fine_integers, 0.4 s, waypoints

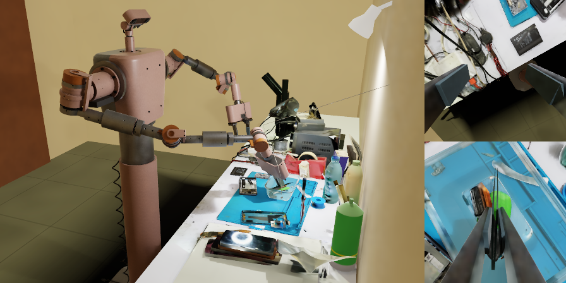R 674 33 49, 29 40 -87, 81 -59 0, 8. L 424 319 147, 22 -13 -97, -50 -87 0, 78. Camera 890 -1413 762, -32 88 -34, 94 34 0
67364,3341,4894,-25253,-12808,-6699,751,42365,31851,14712,29463,-7848,3885,7775

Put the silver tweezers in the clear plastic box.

67471,3484,4378,-25162,-12728,-6828,1787,42353,31847,14700,29422,-7867,3909,7800
